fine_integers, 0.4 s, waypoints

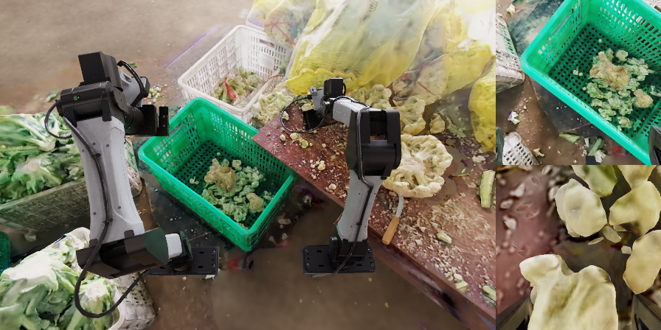R 499 -215 16, 48 13 -86, 24 -97 -2, 68. L 273 281 302, 48 2 -88, 2 -100 -1, 98. Camera -127 24 835, 47 1 -88, -1 -100 -2
49881,-21503,1631,-29389,-3516,-7888,6756,27341,28118,30212,-30275,-186,-7770,9820

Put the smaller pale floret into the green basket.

49966,-21208,1633,-29549,-3620,-7920,5518,27334,28113,30215,-30277,-181,-7768,9820
